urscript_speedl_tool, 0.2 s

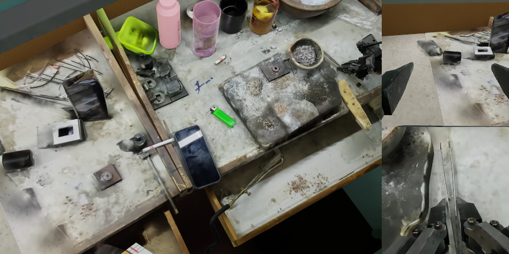R 438 1036 628, -38 82 43, 76 0 65, 15. L -392 835 60, -27 27 93, 96 -2 28, 88. Camera 1046, 0 92 39, 100 0 0

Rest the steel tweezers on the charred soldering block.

speedl(in_tool([0.003, 0.001, -0.001, 0.01, 0.01, 0.00]), a=5) # right
rq_move(255) # right
speedl(in_tool([0.000, 0.000, 0.000, 0.00, 0.00, 0.00]), a=5) # left
rq_move(0) # left
